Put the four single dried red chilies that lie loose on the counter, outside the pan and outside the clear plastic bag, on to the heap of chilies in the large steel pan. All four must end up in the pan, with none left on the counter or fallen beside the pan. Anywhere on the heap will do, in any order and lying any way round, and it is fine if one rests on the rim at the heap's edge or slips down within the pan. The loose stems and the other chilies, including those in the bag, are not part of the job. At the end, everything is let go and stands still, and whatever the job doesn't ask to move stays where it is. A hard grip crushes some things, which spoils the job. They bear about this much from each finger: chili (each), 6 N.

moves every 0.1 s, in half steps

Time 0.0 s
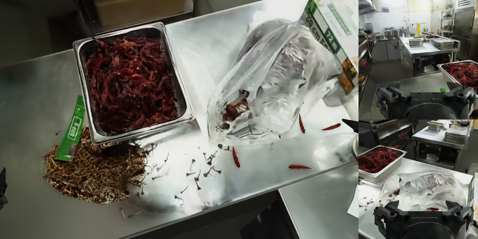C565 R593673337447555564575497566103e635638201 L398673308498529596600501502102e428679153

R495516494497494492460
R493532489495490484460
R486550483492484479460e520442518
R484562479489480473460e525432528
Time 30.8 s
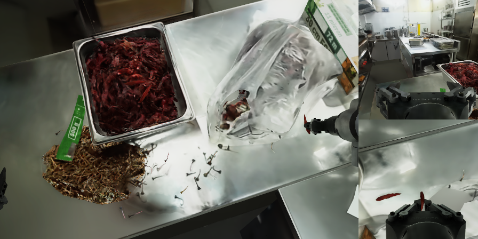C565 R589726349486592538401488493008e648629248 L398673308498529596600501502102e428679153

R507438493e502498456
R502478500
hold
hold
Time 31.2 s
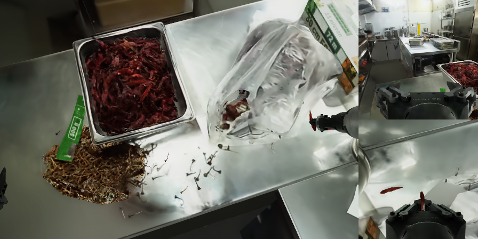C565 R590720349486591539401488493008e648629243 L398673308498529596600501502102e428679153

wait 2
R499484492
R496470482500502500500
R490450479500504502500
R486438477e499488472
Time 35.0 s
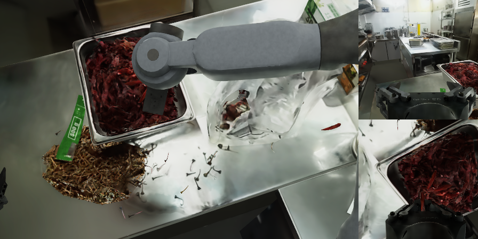C565 R486695369493591541403484518008e577605328 L398673308498529596600501502102e428679153

R432512525500504502500e421486510
R437508530502506500500
R460504520
R465508513
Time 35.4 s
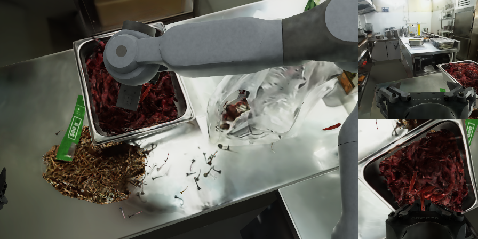C565 R475697373494591542403484520008e565604330 L398673308498529596600501502102e428679153

R459508516
R457510514500502500500
R475506510
R481506508
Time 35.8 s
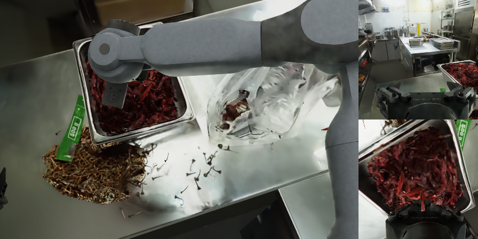C565 R469698375494591542404484521008e558606330 L398673308498529596600501502102e428679153

R479506508500502500500e474498498
R478506506e474498498
R485504509
R487504509
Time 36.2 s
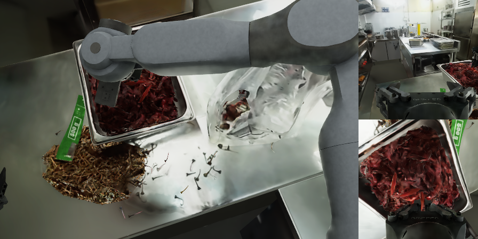C565 R465700376494591542404484522008e554606330 L398673308498529596600501502102e428679153

R488506505502502500500
R490504505
R490504505
R491502507
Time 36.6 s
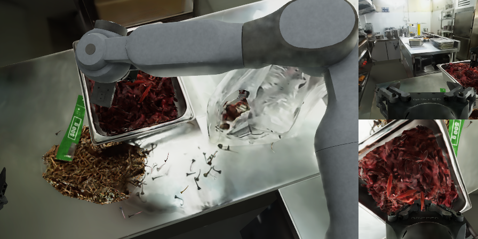C565 R463701377495591542404484523008e552607330 L398673308498529596600501502102e428679153

R490502505
R494502505
hold
hold
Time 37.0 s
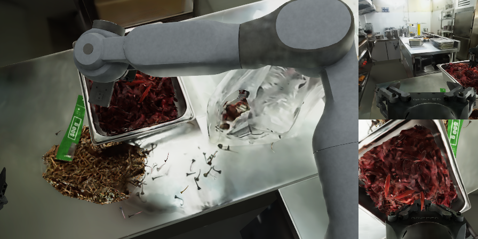C565 R463701377495591542404484523008e551607330 L398673308498529596600501502102e428679153

hold
R500500502500500500512
R500500500500500500512
R500500500500500500508
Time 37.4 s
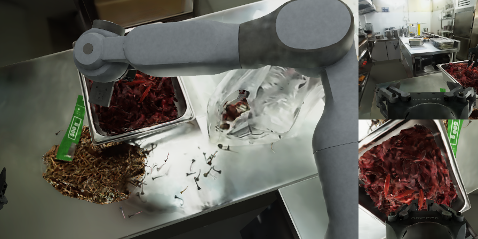C565 R462701377495591542404484523018e551607330 L398673308498529596600501502102e428679153

hold
hold
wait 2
R514492495498504502500
R527484489498506502500
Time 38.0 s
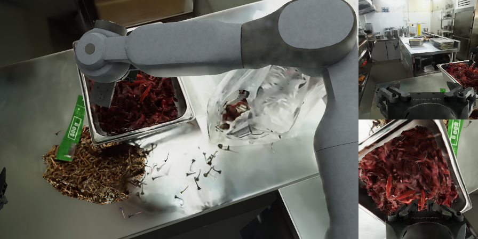C565 R464700377495591542405484525019e553607330 L398673308498529596600501502102e428679153

R547480488496508502500
R559482482494510503500
R567484482494512503500
R564486480494510503500
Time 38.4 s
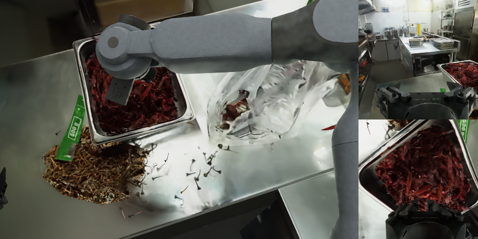C565 R477698373497592538407483533019e563604330 L398673308498529596600501502102e428679153

R564486480494510503500
R564486480494510503500e557468487
R564486480496510502500e555464485
R569484483498512500500
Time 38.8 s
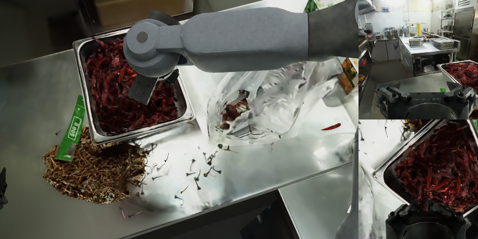C565 R490695369498594535410483541019e575599327 L398673308498529596600501502102e428679153

R568488479494512503500
R566488480494510503500
R566486480496512500500e556474477
R566486480496512500500e552470473
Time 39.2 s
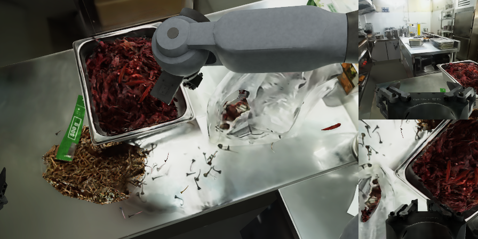C565 R504693365500595532414484549019e587597324 L398673308498529596600501502102e428679153

R567486484496510502500
R567488482496512502500
R566488480494512501500
R566488480494510501500e551476465
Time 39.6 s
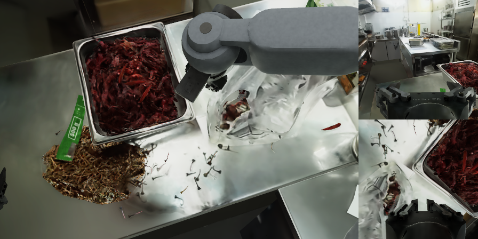C565 R517691361502596528419485556019e599594318 L398673308498529596600501502102e428679153

R567490482496512502500e551474461
R569488483498512500500
R569490481496512500500
R567492482496512500500
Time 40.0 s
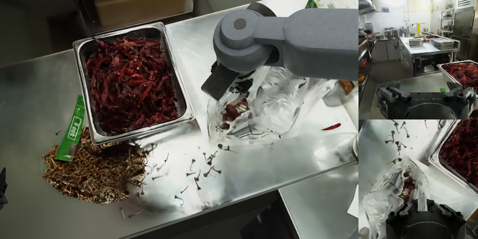C565 R531689357504597525424486564019e609592310 L398673308498529596600501502102e428679153

R567494482496512500500
R567496482496512500500e546488455
R567498484496512502500e544486454
R569500485496512500500
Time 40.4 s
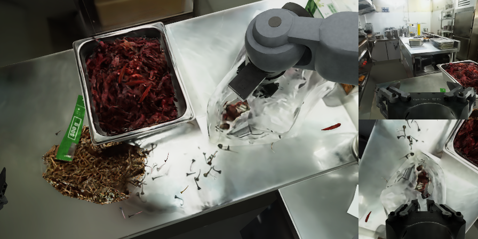C565 R545689354505597522430488571019e619591302 L398673308498529596600501502102e428679153

R569504485496512500500
R567506486496512500500
R567510486496512500500e538508456
R565512488496512500500e534504457
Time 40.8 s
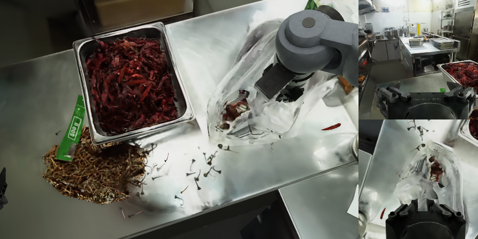C565 R559691351507598518437490577019e628594293 L398673308498529596600501502102e428679153

R565514488496512500500
R565518490496512500500
R563524490496514500500
R562526492496514500500e525516466
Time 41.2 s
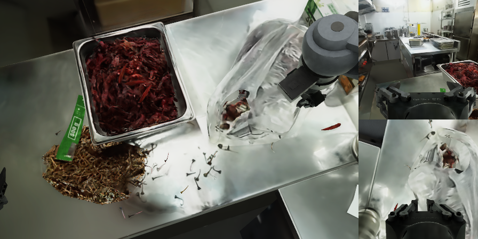C565 R573695349509599515444493582019e635599286 L398673308498529596600501502102e428679153

R562528494496512500500e521512468
R562530496496512500500
R560534498496514500500
R558536497496514498500
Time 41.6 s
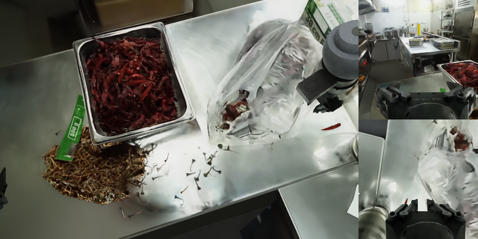C565 R585702348511599511451495587019e639604280 L398673308498529596600501502102e428679153

R556540499496514498500
R554542499496512500500
R554544499498512500500
R552546499498514498500e503502492
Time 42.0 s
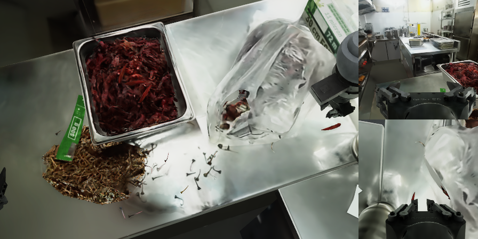C565 R596711348512599508459497591019e641609276 L398673308498529596600501502102e428679153

R530528497498508498500e496484502
R530522501498506498500
R528526503498508500500
R532530499496510498500
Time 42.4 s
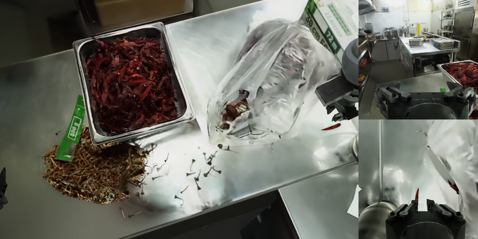C565 R603717348513599506464499593019e641608277 L398673308498529596600501502102e428679153

R518518498
R514514501
R512516501500504500500
R514518499
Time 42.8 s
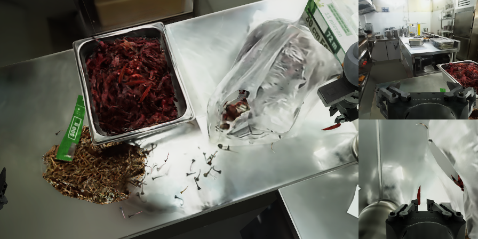C565 R606720348514599505466500594019e641608278 L398673308498529596600501502102e428679153

R512516499498504500500e497490506
R510512499e495488509
R510508501
R506506501500502500500
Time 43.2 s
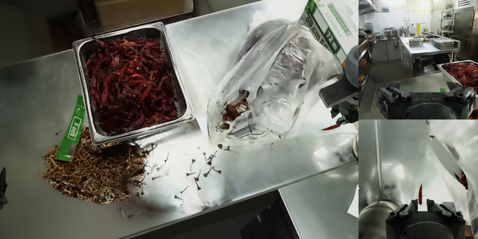C565 R608722348514599504468501595019e640607278 L398673308498529596600501502102e428679153

R506508499
R506508499500504500500
R506506499
hold
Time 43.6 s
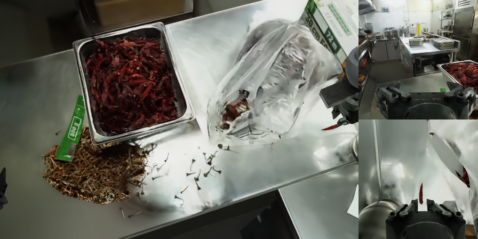C565 R609724348514599504470501595019e640607279 L398673308498529596600501502102e428679153

hold
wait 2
R502516500
R506532501
R510538499
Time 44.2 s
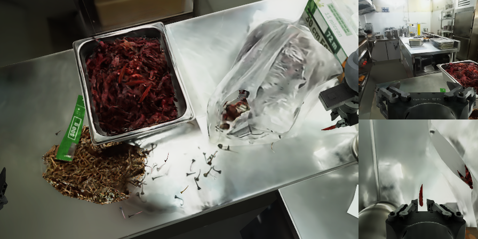C565 R609728348514599504470500595019e639607280 L398673308498529596600501502102e428679153

R510536501498502498500
R508528501
R506518501
R502510502
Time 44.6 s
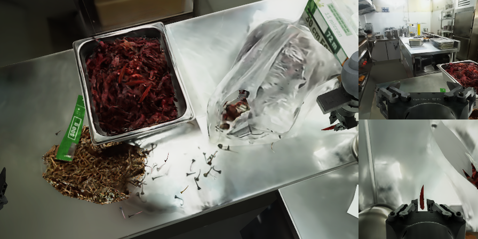C565 R611733349515599503471501596019e638607284 L398673308498529596600501502102e428679153

R500506502
R500502502500500500490
R500502500500500500490
R500502500500500500493
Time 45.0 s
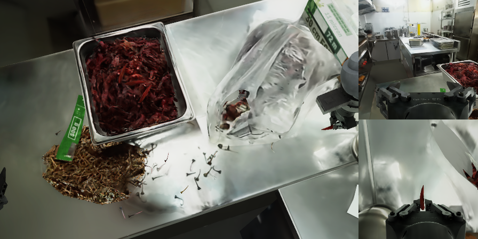C565 R611734349515599503471501596010e637607284 L398673308498529596600501502102e428679153

hold
hold
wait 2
R498490500
R496480502
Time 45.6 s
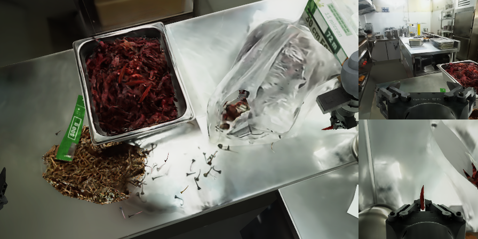C565 R611733349515599503471502596010e637606284 L398673308498529596600501502102e428679153

R475450514
R456430524
R466450525
R489482511
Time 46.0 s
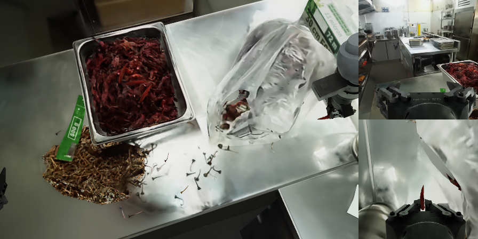C565 R605723352515599503471501596010e636603285 L398673308498529596600501502102e428679153

hold
hold
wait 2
R492484497500496500500
R482470496500492502500
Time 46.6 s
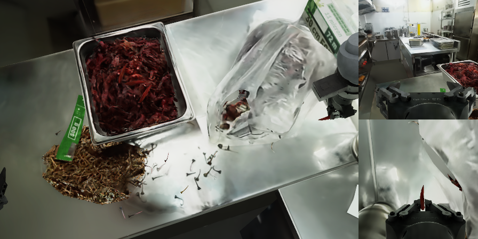C565 R604721351514599503469502595010e636603284 L398673308498529596600501502102e428679153

R468456497500486504500
R461448494500484504500
R455444492500484504500
R453446492500484504500
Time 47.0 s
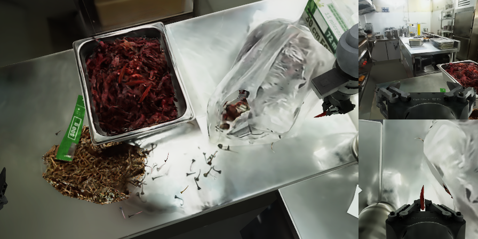C565 R597711349512599504459501591010e637601282 L398673308498529596600501502102e428679153

R451448495500484504500
R449450495502484504500
R447452497502484502500e483460508
R443454495500484502500e475450512
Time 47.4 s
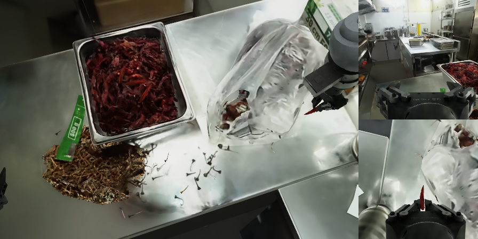C565 R586702348508600505450500586010e635596282 L398673308498529596600501502102e428679153

R446458499500484502500
R442464499502484504500
R438468504502484502500
R436472502500484502500e462454528
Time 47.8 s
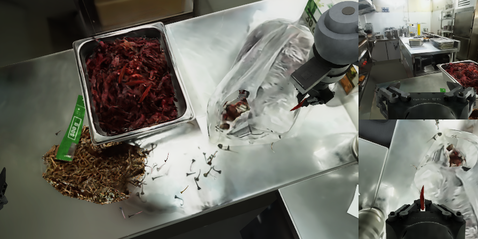C565 R574695348505600506441498580010e630589286 L398673308498529596600501502102e428679153

R434478506500482502500e459456530
R436482508502482502500
R434486508502484502500
R433490510500484502500
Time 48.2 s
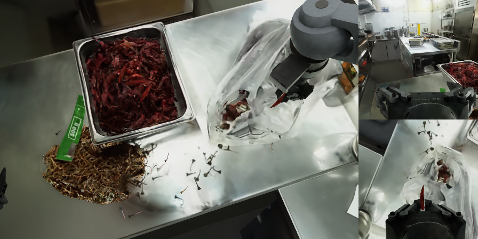C565 R560691350503600508431496573010e622582292 L398673308498529596600501502102e428679153

R433494512500484502500
R433496514502486502500
R431498515502484502500
R431500517502484502500
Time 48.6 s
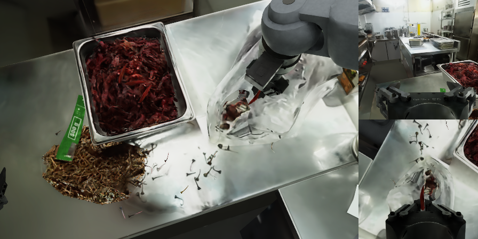C565 R546691352500600509424495565010e613578299 L398673308498529596600501502102e428679153

R433502518502484502500
R433504516500484502500
R431504517500484502500
R431506519502486502500
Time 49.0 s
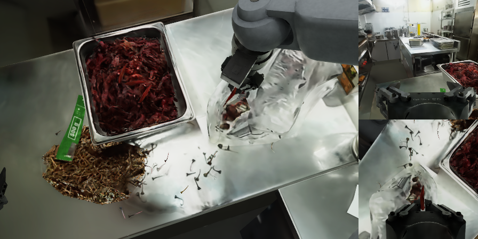C565 R532691356498600510417493556010e603577306 L398673308498529596600501502102e428679153

R431506519502486502500
R433508518502484502500
R431508519502484504500
R433508518502484504500
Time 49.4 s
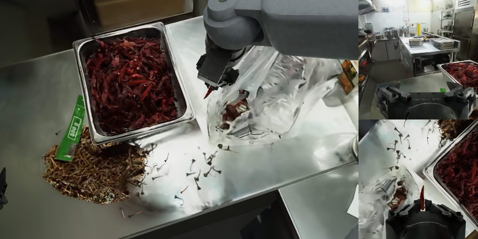C565 R518693359495599511412490546010e593577312 L398673308498529596600501502102e428679153

R434508520504484502500
R432508521504486502500
R431508519502486502500e452518529
R431508519502484502500e454520526
